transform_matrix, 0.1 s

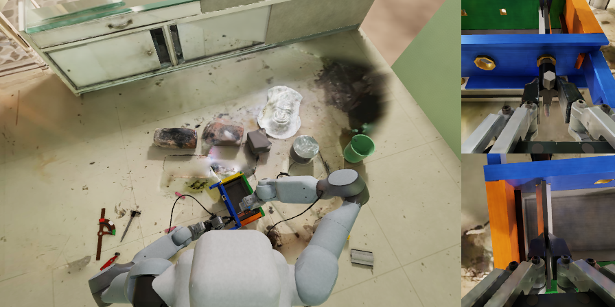R 319 -98 146, -10 21 -97, 91 42 -1, 5. L 277 -7 117, 36 -78 -51, -91 -42 0, 19. Camera 46 15 1509, 41 -2 -91, 0 -100 2
right matrix: -0.403 0.909 -0.104 0.319 0.884 0.416 0.214 -0.098 0.237 -0.006 -0.971 0.146; gripper: 0.005
left matrix: 0.212 -0.908 0.361 0.277 -0.461 -0.419 -0.782 -0.007 0.862 0.000 -0.508 0.117; gripper: 0.019

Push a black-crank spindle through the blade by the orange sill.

right matrix: -0.404 0.909 -0.105 0.319 0.883 0.418 0.213 -0.098 0.237 -0.006 -0.971 0.146; gripper: 0.003
left matrix: 0.208 -0.908 0.363 0.282 -0.458 -0.418 -0.784 -0.015 0.864 -0.003 -0.503 0.119; gripper: 0.005
